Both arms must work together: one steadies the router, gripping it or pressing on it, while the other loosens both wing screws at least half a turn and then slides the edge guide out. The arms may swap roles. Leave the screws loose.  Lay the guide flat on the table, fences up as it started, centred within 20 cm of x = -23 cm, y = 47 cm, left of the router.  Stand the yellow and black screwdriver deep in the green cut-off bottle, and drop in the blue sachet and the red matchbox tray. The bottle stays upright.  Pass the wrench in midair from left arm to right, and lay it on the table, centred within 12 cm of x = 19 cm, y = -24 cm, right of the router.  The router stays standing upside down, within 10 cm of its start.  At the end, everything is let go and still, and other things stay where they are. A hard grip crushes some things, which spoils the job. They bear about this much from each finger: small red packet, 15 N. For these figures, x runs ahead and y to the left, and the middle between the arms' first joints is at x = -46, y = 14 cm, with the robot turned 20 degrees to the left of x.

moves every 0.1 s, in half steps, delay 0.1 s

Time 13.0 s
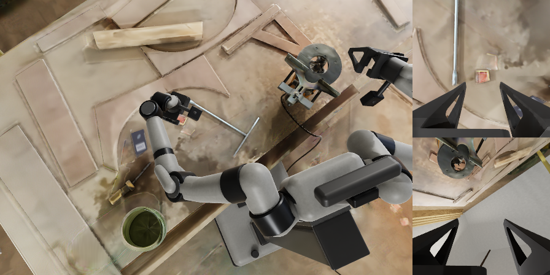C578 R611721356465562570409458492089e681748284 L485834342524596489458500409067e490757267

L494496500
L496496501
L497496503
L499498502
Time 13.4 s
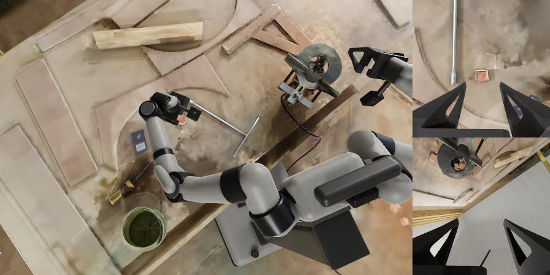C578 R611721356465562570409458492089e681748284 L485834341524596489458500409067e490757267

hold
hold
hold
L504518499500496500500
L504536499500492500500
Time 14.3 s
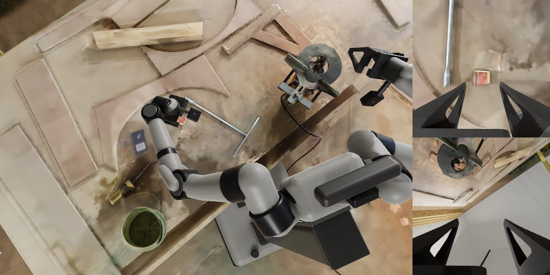C578 R611721356465562570409458492089e681748284 L484846341524597490466499406067e494760270

L505526505
L503524503
L504516505500500500495
L504514505502500499495
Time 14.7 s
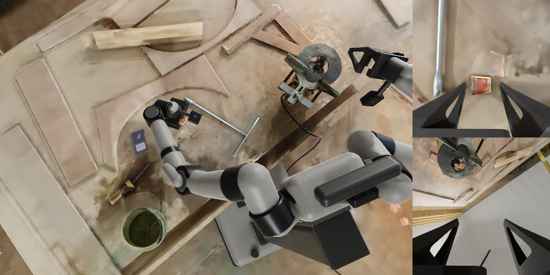C578 R611721356465562570409458492089e681748284 L485851341524597490465499406066e496762273

L502506506502500499495
L501502504502500499495
L501500502500500500495
L501500502500500500495
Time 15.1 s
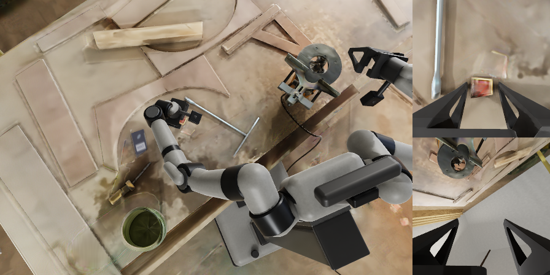C578 R611721356465562570409458492089e681748284 L485851341524597491466500406058e497762275

L501500502500500500495
L500500500500502500495
L500500500500502500495
L501500502500500500495
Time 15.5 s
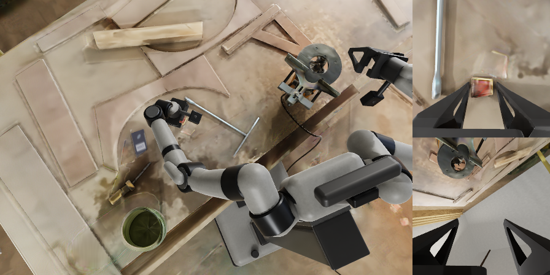C578 R611721356465562570409458492089e681748284 L485851341524597491465499406050e497762275

L501500502500500500495
hold
hold
hold
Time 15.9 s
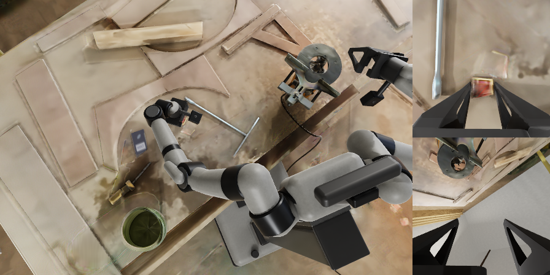C578 R611721356465562570409458492089e681748284 L485851342524597490465499406046e497762275

hold
L500498500502500499495
L500500500500500500495
L502500499500500500495
L502500499500500500495
hold
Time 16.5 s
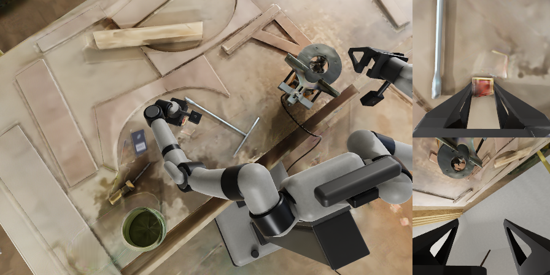C578 R611721356465562570409458492089e681748284 L485851342524597491465500406039e497762275

hold
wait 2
L502500499500500500508
hold
hold
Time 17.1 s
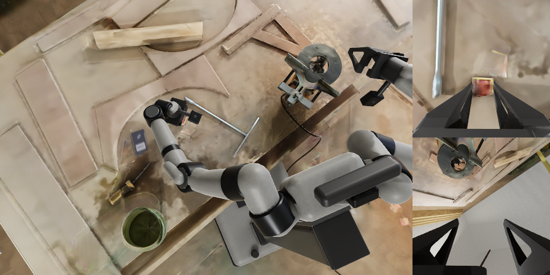C578 R611721356465562570409458492089e681748284 L485851342524597491465500406039e497762275

hold
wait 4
L500478500
L498456501
L490418486499490502500
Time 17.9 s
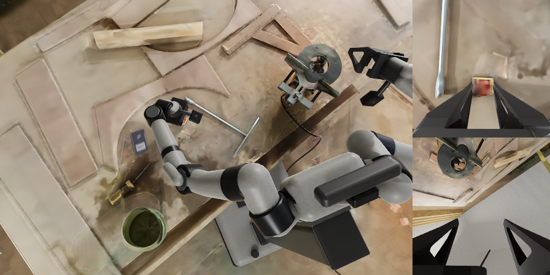C578 R611721356465562570409458492089e681748284 L486849342525596491465501406039e495761272

L482396472495480505500
L474384443494472508500
L468386422492464508500
L461396399490462509500
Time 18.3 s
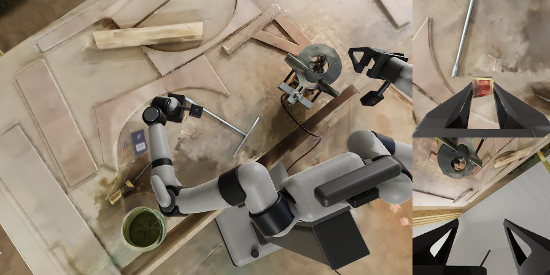C578 R611721356465562570409458492089e681748284 L485824336525597495484499401039e484749252

L454402394491460511500
L450414387493460510500e470310421
L452422380493460510500
L445430370491458513500
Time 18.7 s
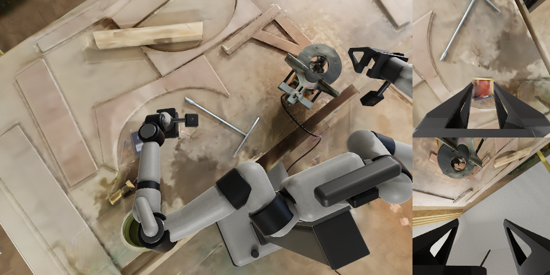C578 R611721356465562570409458492089e681748284 L479807315524597498512495401039e480719236

L443434364491458513500e557288488
L440438367494458514500
L443444377496460514500
L453458376496460509500
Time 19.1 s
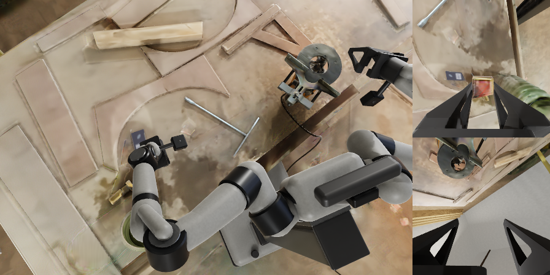C578 R611721356465562570409458492089e681748284 L470797287518598497543490410039e489685232

L450466375497458511500
L448478373497456511500
L443484371497454511500
L448498373495450512500
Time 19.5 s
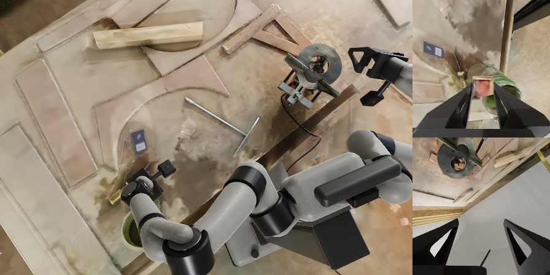C578 R611721356465562570409458492089e681748284 L463794260515599499569489428039e499674231

L452510379495448512500e507494510
L460520403495452512500e491508513
L468530414494454510500
L480526450498466507500
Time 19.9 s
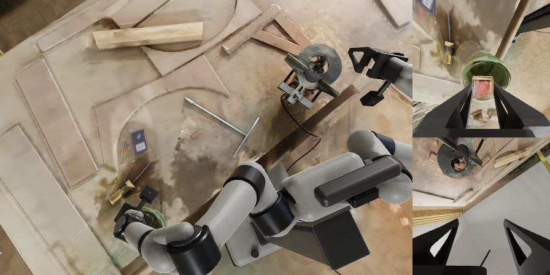C578 R611721356465562570409458492089e681748284 L456797240508600500590493457039e500673232

L486522471497478505500
L490510494499490502500
L493504498
L492500502
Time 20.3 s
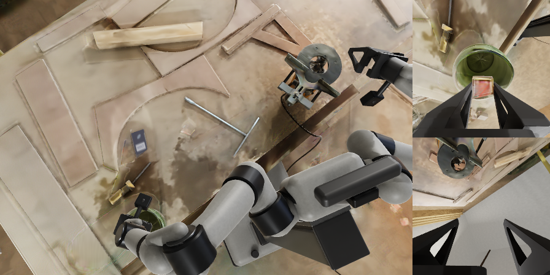C578 R611721356465562570409458492089e681748284 L455800236507600499594493467039e498675232

L492500502
L492500502
L494500502
L496498501
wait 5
L499500502502500499514
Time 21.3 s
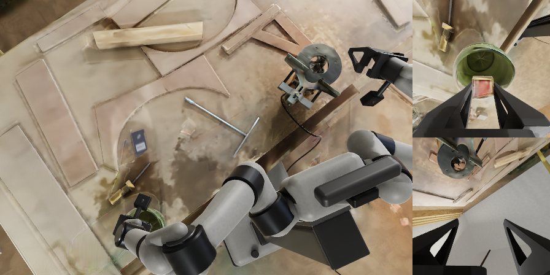C578 R611721356465562570409458492089e681748284 L455800236507600499594493467039e498676232

L498500501500500500513
L500500500500500500509
hold
hold
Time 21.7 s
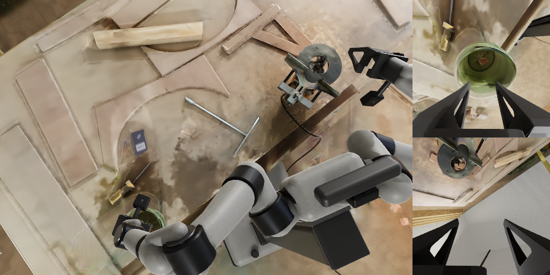C578 R611721356465562570409458492089e681748284 L454800236506600498594494467051e498676232

hold
L498494523506494500521
L494488545511486501521
L484486592518478503513
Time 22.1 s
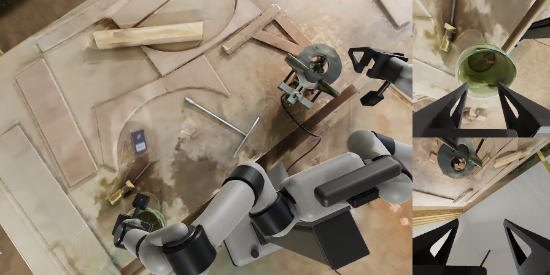C578 R611721356465562570409458492089e681748284 L453799239505600502596496472069e498676231

L485494627519476501500
L488508651521476500500
L486520651521478500500
L486534649519478501500
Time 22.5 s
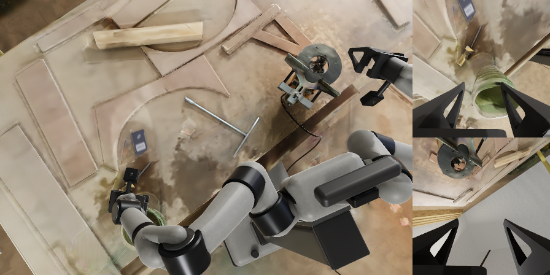C578 R611721356465562570409458492089e681748284 L448799266502599516599500489071e493681231

L485544647516480500500e440582517
L485558639515480500500e437604520
L487574626514478498500
L493594616513478496500
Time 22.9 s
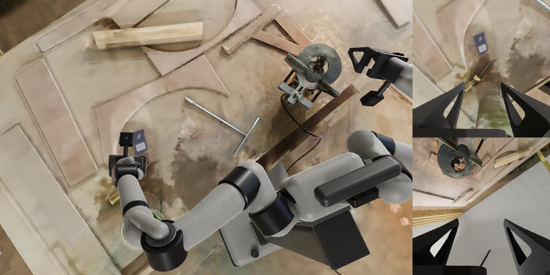C578 R611721356465562570409458492089e681748284 L444807296497596527600503502071e483701233

L496600619515478496500
L498614604516480498500
L501626593514480498500
L505622569512482497500e536670540
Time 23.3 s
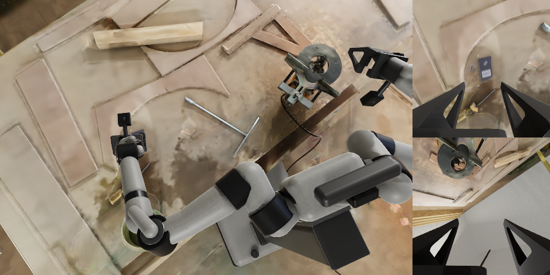C578 R611721356465562570409458492089e681748284 L440827317492593536599502517071e479734237

L510604557512484497500e541630543
L502568537510490499500
L503550518506494498500
L501520512
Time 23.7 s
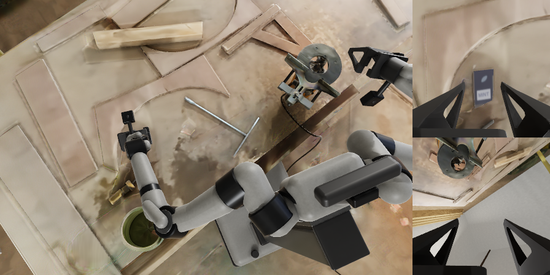C578 R611721356465562570409458492089e681748284 L441843324490591541597500525071e484754243

L500506506
L499498504
hold
hold
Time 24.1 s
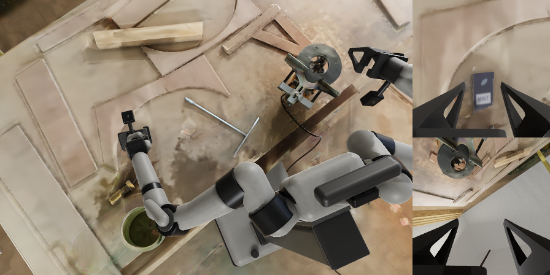C578 R611721356465562570409458492089e681748284 L441843325489590541597500526071e485756244

hold
hold
hold
L502522499500502500500
L505542496500504500500
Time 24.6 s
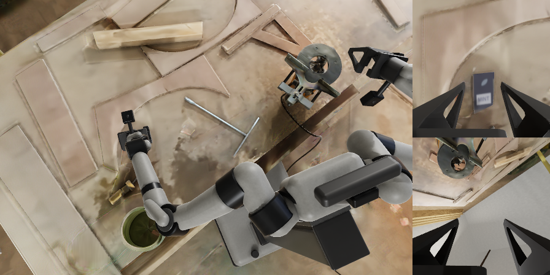C578 R611721356465562570409458492089e681748284 L440844325489590542597501525071e486756245

L506540500
L507524509
L499508511
L499502511
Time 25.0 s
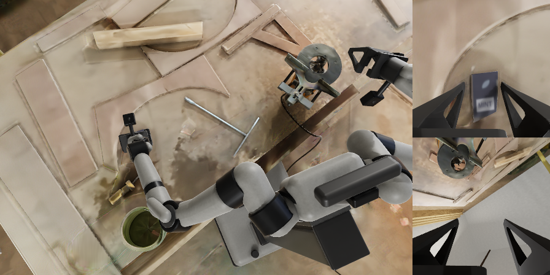C578 R611721356465562570409458492089e681748284 L440850324490591541597500524071e487758247

L504506501
L509512495
L509510493
L510512493
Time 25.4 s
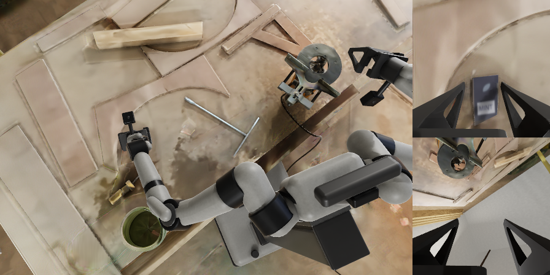C578 R611721356465562570409458492089e681748284 L440850326489590542597500524071e487759248

L510514491
L510512493
L510512491
L509514489
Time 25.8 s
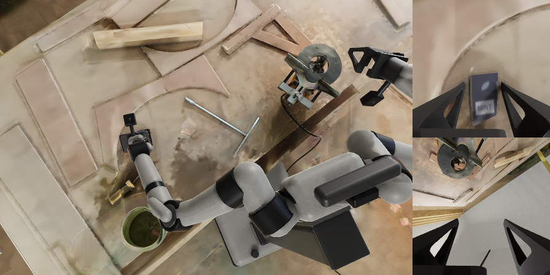C578 R611721356465562570409458492089e681748284 L441851324490590542597500524071e487759247

L512518484
L514520484
L517520485
L520518488
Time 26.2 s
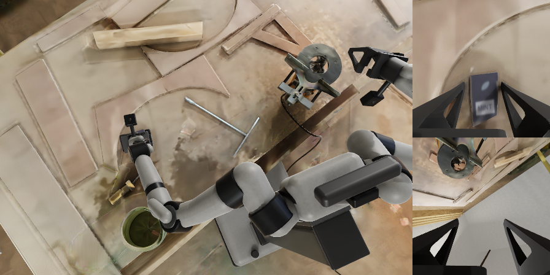C578 R611721356465562570409458492089e681748284 L441851324489590543597501523071e487759246

L522518490498498499488
L523520487495498497488
L521520486495498497480
L516516491497498497488
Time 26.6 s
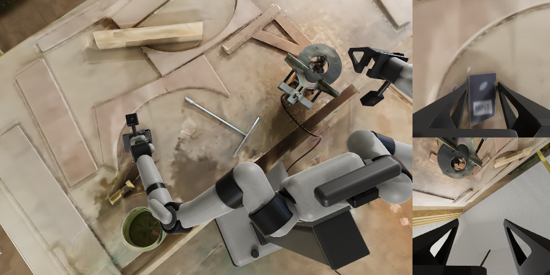C578 R611721356465562570409458492089e681748284 L443851325489590543597501523054e488760245

L514516490498498499493
L511516489498498499494
L511516489498498499494
L513518488498498499504
L513518488
L513518488
L513518488
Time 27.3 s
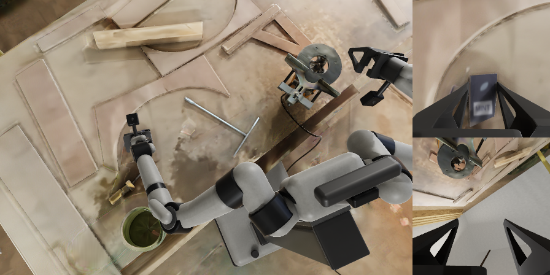C578 R611721356465562570409458492089e681748284 L443851325489590543597501523054e487759245

L513518488
L513518488
L513518486
L513518488
L507504494
L500490500
L500468500
L501450498
L499408488492514508500
L494380472485526514500
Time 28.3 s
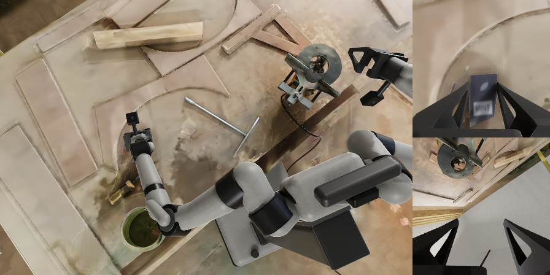C578 R611721356465562570409458492089e681748284 L444845324491591541598500522054e485754243

L495366445479540522500
L499366428476548527500e465332450
L505388413474548526500e481304476
L509440429478532517500
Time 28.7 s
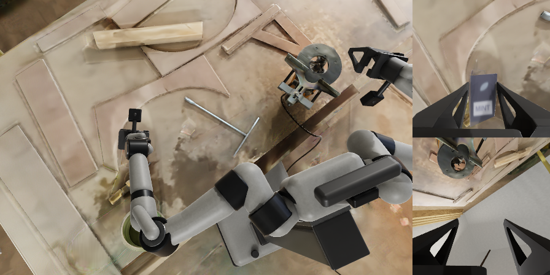C578 R611721356465562570409458492089e681748284 L444816314486593533597519488054e479724234

L511432420478534517500
L513408411477550523500
L510394381471558531500e577290539
L505410368470558535500e591326545
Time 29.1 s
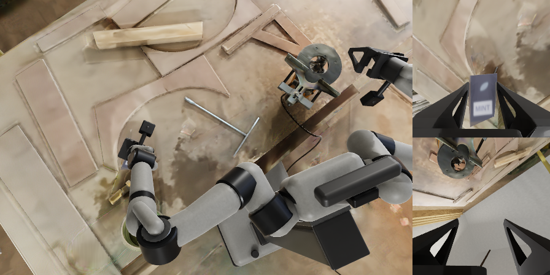C578 R611721356465562570409458492089e681748284 L448802296482596523586526456054e486692237

L513426359468562536500
L518454350465562532500
L517460360470564535500
L518480362470566535500
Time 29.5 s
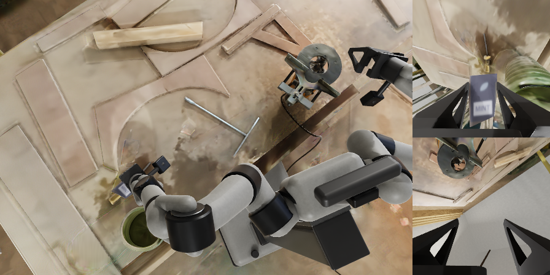C578 R611721356465562570409458492089e681748284 L450790268466593514549530418054e500670245

L526504364467566532500e512500536
L524526385467566530500e477530521
L520538401471564529500
L522550436477558523500
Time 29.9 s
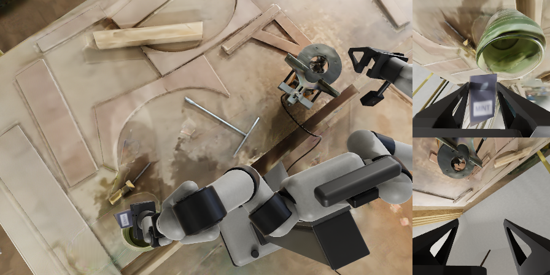C578 R611721356465562570409458492089e681748284 L453792243450586512499513401054e500672251

L524556444478546519500
L515546473487532512500
L514534482491522507500e475536476
L507516490495510504500e491514475
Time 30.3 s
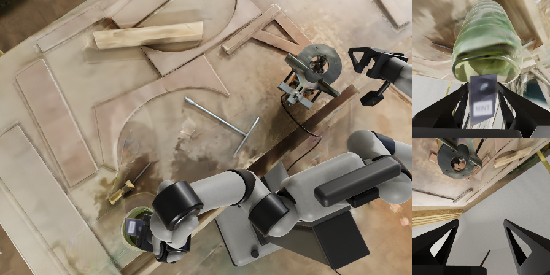C578 R611721356465562570409458492089e681748284 L457802236446583516473501404054e492683252

L499504498
L498498507
L497498505
L499500504
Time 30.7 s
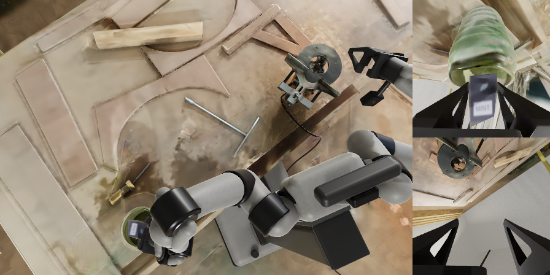C578 R611721356465562570409458492089e681748284 L457802235446583515473500404054e491684250

L499500504
hold
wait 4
L500500500500500500514
L500500500500500500513
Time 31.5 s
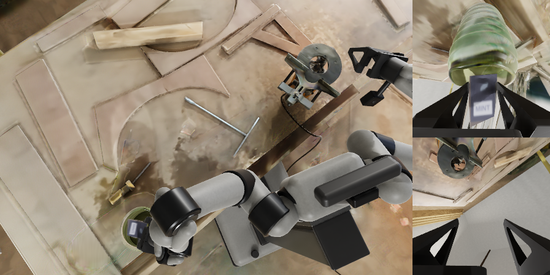C578 R611721356465562570409458492089e681748284 L457802235445582515473500404056e491684250

L500500500500500500509
hold
hold
hold
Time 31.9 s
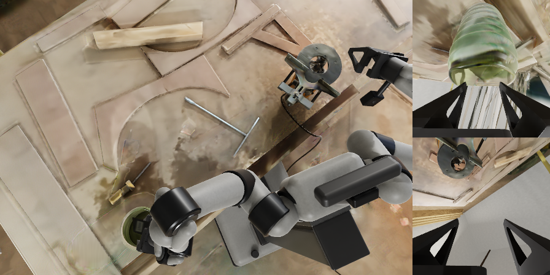C578 R611721356465562570409458492089e681748284 L457802235445582515473500404065e491683250

L497490511501488498471
L496478524503474495471
L491470571506454492482
L485470604507440490500e551436421
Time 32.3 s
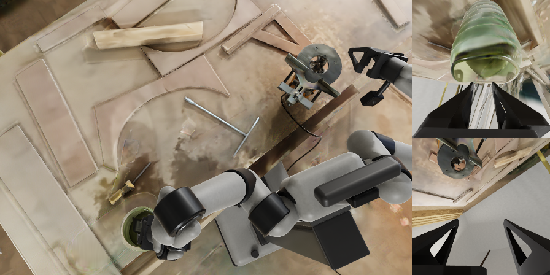C578 R611721356465562570409458492089e681748284 L455799239445584504492500400034e494679246

L485488639509438487500e520478393
L486510651512434484500
L493544660512440484500
L494564637508440483500
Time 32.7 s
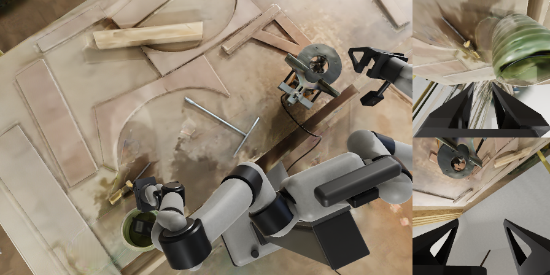C578 R611721356465562570409458492089e681748284 L451799268454588486536504407035e492684235

L501596614505442482500
L507618598505444480500
L513624561501454483500
L518620536502462485500
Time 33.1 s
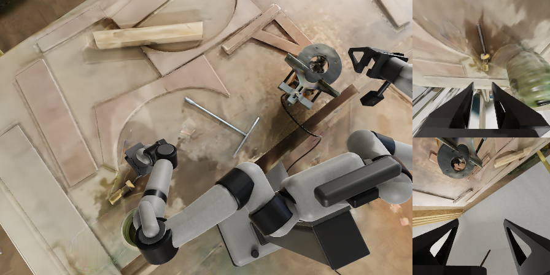C578 R611721356465562570409458492089e681748284 L447815290468591475567504426035e479717233

L520592511501474487500
L513564511502482493500
L500524508502492499500
L500508506
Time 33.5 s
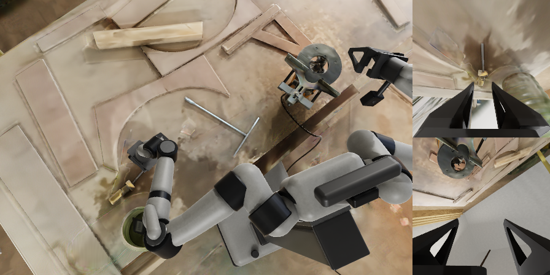C578 R611721356465562570409458492089e681748284 L449828291476593472576500436035e480739233

hold
L503504497
L503504497
L501504498
hold
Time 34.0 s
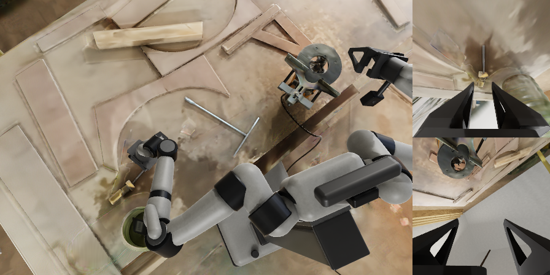C578 R611721356465562570409458492089e681748284 L449829292476593472577500436035e481741233

hold
L501526496
L498548494
L500578492498498501500
L502594491
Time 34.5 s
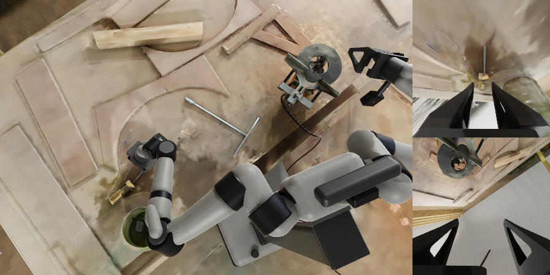C578 R611721356465562570409458492089e681748284 L447836290476593471578501438035e482746234

L506578498
L504550505
L502532508
L497524505
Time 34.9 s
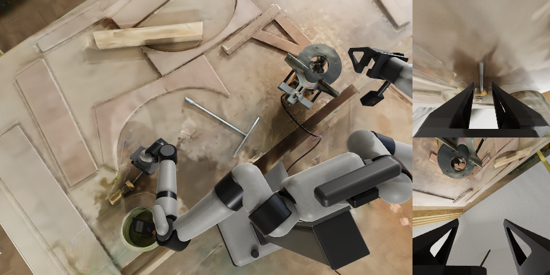C578 R611721356465562570409458492089e681748284 L448847289477593470579499438035e486755235

L498518507
L498512507e510518499
L498506507502502501465e508514498
L499504504502500499465
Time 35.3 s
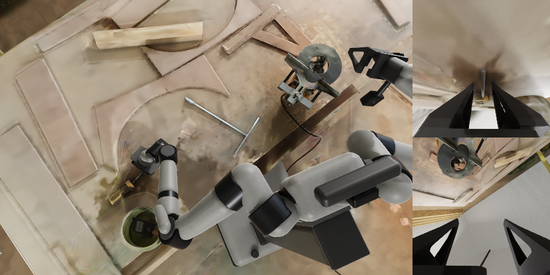C578 R611721356465562570409458492089e681748284 L448851290476593471578500438028e487758236

L502504499499500498478
L501500504500502500494
L501500504500502500495
L502500501499500498495
L501500504
L501480502
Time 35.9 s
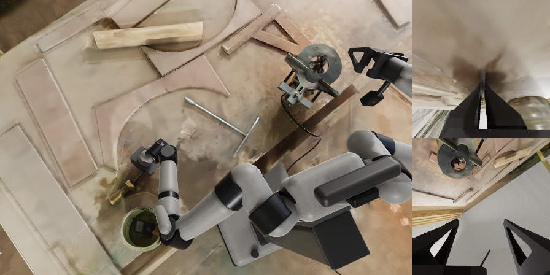C578 R611721356465562570409458492089e681748284 L448851290477593471578500438006e487757235

L502458499
L498412492499502502495
L490378486
L489356474499502504495
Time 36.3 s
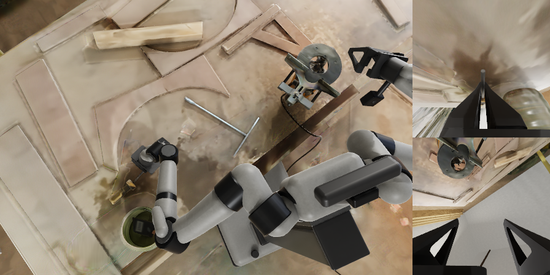C578 R611721356465562570409458492089e681748284 L450838289478593471578499437006e483745234

L492350463499502502495
L498350455502504501495
L498344449506500498495
L496326455521496492495
